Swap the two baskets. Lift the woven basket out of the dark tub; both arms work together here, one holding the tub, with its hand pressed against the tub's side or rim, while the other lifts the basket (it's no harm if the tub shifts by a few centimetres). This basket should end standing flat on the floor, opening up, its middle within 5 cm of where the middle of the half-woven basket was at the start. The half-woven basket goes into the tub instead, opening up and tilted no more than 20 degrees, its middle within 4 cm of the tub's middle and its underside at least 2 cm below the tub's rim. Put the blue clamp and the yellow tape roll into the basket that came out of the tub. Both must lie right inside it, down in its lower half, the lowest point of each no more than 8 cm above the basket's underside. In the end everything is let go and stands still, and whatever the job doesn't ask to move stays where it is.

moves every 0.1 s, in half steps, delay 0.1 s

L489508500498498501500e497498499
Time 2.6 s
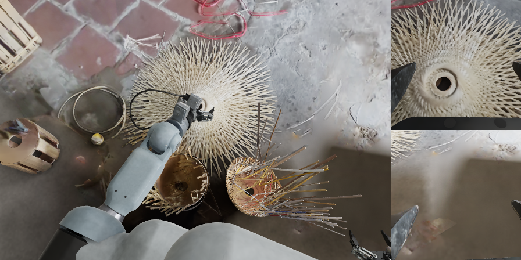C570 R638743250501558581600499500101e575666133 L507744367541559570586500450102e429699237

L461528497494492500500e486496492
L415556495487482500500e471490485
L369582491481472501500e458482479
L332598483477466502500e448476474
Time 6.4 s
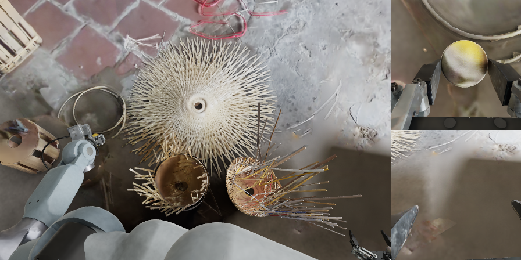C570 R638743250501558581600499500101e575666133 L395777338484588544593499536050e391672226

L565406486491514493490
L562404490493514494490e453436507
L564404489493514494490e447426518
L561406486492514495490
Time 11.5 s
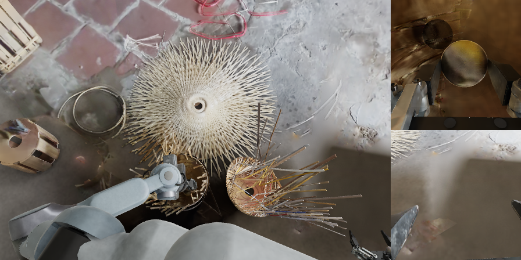C570 R638743250501558581600499500101e575666133 L493784287521598504597479514050e401683243

L504530500
L504518500500500500516
L502510499500500500516
L502504499500500500514
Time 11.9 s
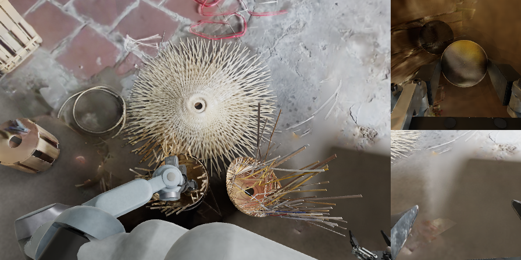C570 R638743250501558581600499500101e575666133 L494788287521598503597479514055e403685243

L500502500501500502505
L496474500
L491446499
L485414501
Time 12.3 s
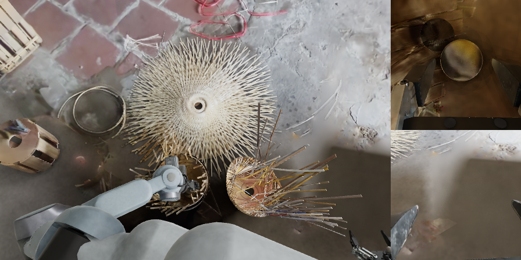C570 R638743250501558581600499500101e575666133 L493786287520598503597480514064e402684243

L481398501
L482388502
L481388501
L480388503
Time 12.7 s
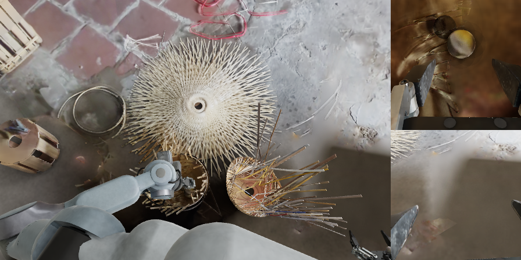C570 R638743250501558581600499500101e575666133 L488764286520598503597480514064e393675245

L477388502
L464396511
L451404516e433394544
L446424520e436382547
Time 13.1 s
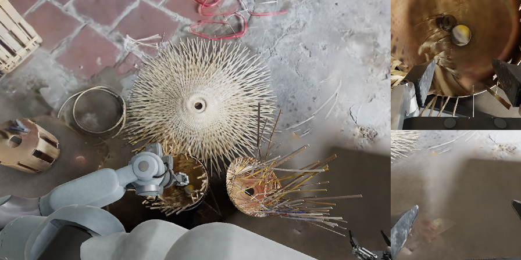C570 R638743250501558581600499500101e575666133 L483746286521598502597479515064e385665248

L450440521
L472470510
L488490507
hold
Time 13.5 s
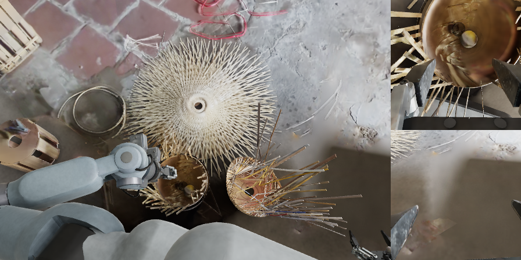C570 R638743250501558581600499500101e575666133 L475736289520598503597479514064e376648254

hold
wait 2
L492504514500498500500e500498500
L469516548504490505500e500500494
L427534597510478511500e500504489
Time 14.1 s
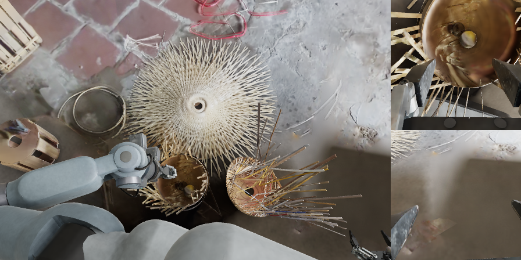C570 R638743250501558581600499500101e575666133 L474737291520598504597479515064e376648253

L385546639515466518500e499506481
L338550662518456521500e500508477
L293546673520448525500e500508472
L248536661519442527500e499508468
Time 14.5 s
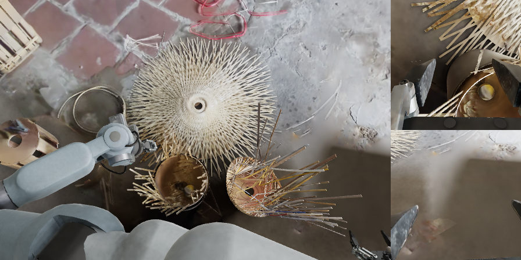C570 R638743250501558581600499500101e575666133 L444745322503598520591489540064e376649249

L215522640519438527500e501508468
L191508604517438528500e500506466
L184494562514438527500e501504468
L196484521511442524500e499502468
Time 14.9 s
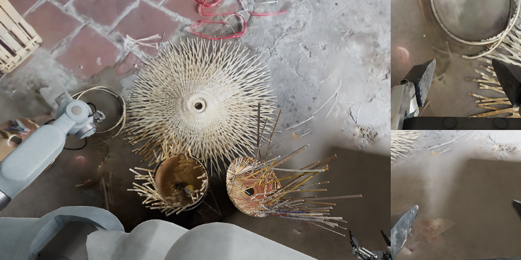C570 R638743250501558581600499500101e575666133 L395747344478594528572496569064e376650244

L226480486508446521500e500502472
L269480464506454517500e502502476
L326482458505466513500e501502480
L394490467501480508500e500500487
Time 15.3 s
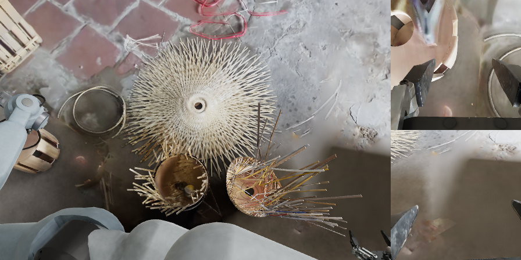C570 R638743250501558581600499500101e575666133 L345743342458588523546499589064e376650239

L455498482499490503500e500500496
L487500494
hold
hold
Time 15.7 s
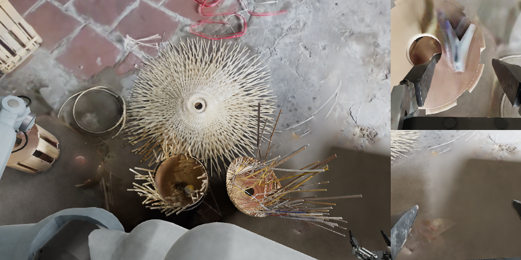C570 R638743250501558581600499500101e575666133 L336742339454587520540500592064e376650238

hold
L487520500500504500488
L478540504501508502488
L473548497499506503491
L477544496498506501500
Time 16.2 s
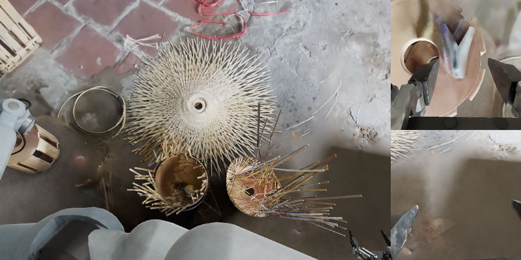C570 R638743250501558581600499500101e575666133 L333746340455586522543499590054e376650239

L481532501
L485526499
L492516501498500501460
L496510500500500500460
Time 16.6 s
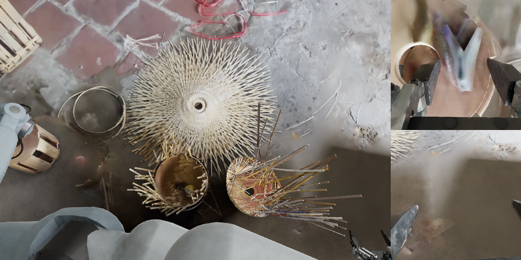C570 R638743250501558581600499500101e575666133 L330752341455586523545500589043e376651241

L497504499500500500460
L499502496500500500469
L504478494498500501469
L511454494498500501469
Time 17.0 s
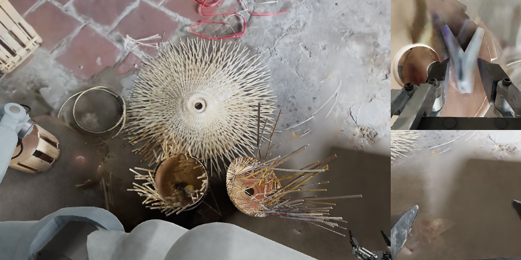C570 R638743250501558581600499500101e575666133 L330751340455586522544500590032e376651240

L532428495
L548414491
L561414486
L565416485
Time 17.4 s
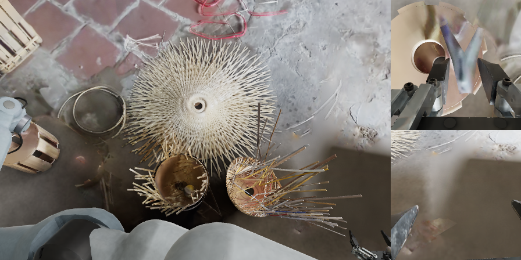C570 R638743250501558581600499500101e575666133 L336738338454586521544501590032e375648235

L559430487
L550440490
L528468494
L510490498
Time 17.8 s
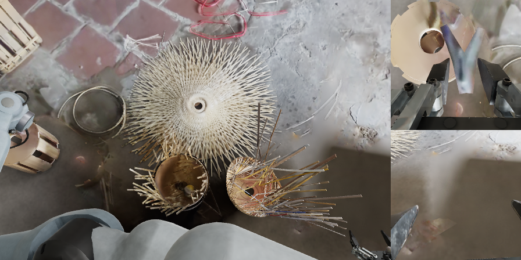C570 R638743250501558581600499500101e575666133 L346725336455586522545500589032e375647230

L500502496
L500502496
hold
L500502496
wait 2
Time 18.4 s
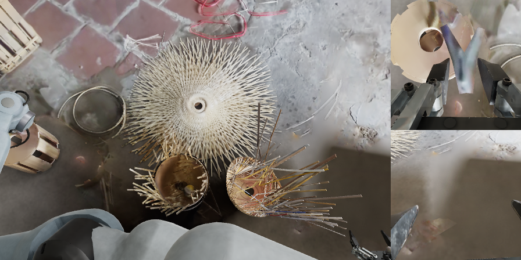C570 R638743250501558581600499500101e575666133 L346725335455586522545500589032e375647229

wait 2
L510504503499502498490e500502500
L540518509499510496490e502506506
L587536515495518491490e502512512
L633550519491528488490e504516522
L671556518490536485490e505520530
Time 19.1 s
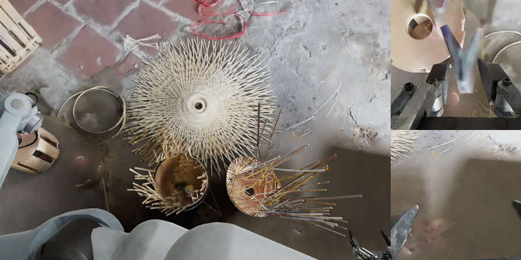C570 R638743250501558581600499500101e575666133 L357729337460589524552501586032e376649230

L704558510487544481490e507522536
L729558496486550480490e507522542
L744550478486554480490e508520546
L750540454485556478490e509520548
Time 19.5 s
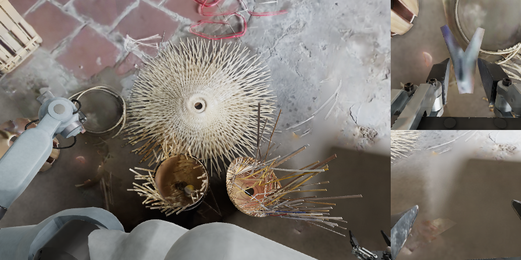C570 R638743250501558581600499500101e575666133 L397741337479595525575500566032e377653237

L746528432485558478490e510518550
L732516412484560480490e511516552
L715504395484558480490e511512552
L687492384484554480490e509508548
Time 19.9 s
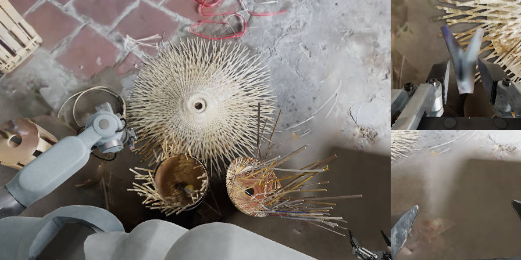C570 R638743250501558581600499500101e575666133 L444746323501598518594493533032e379656246

L659486377485550482490e508504544
L630482379486546486490e509502541
L604478389489540487490e507502536
L574480406490534491490e506500528
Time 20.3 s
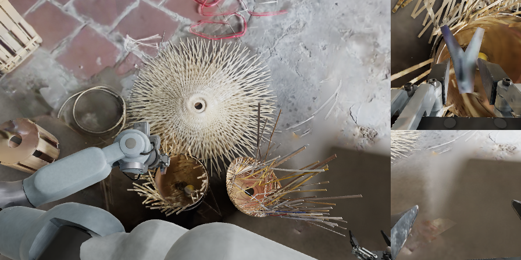C570 R638743250501558581600499500101e575666133 L475743297517598503598483500032e381657255

L549484426493524492490e504498522
L528490455496514495490e501496515
L510494481497506499490e501498508
hold
